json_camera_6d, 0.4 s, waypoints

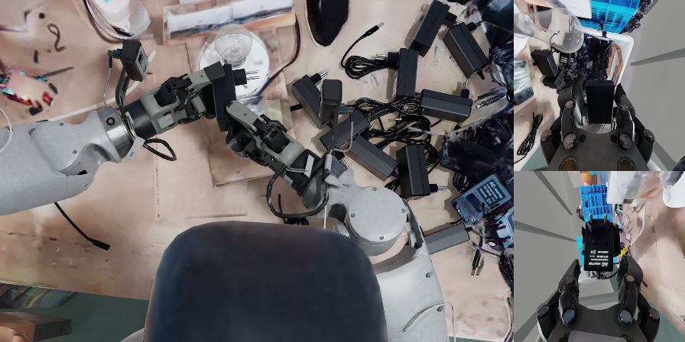R -32 -76 1093, -76 -61 23, 4 31 95, 69. L -54 -130 1112, 88 -46 11, -5 -34 -94, 53. Camera 1280, 0 -17 -99
{"right": {"position": [-0.032, -0.076, 1.093], "rotation": [0.646, -0.734, 0.211, 0.040, 0.308, 0.950], "gripper": 0.069}, "left": {"position": [-0.054, -0.130, 1.112], "rotation": [-0.469, -0.822, 0.322, -0.054, -0.337, -0.940], "gripper": 0.053}}

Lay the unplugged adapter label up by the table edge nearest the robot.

{"right": {"position": [-0.040, -0.082, 1.095], "rotation": [0.646, -0.733, 0.211, 0.040, 0.309, 0.950], "gripper": 0.065}, "left": {"position": [-0.055, -0.130, 1.112], "rotation": [-0.470, -0.822, 0.322, -0.054, -0.337, -0.940], "gripper": 0.012}}
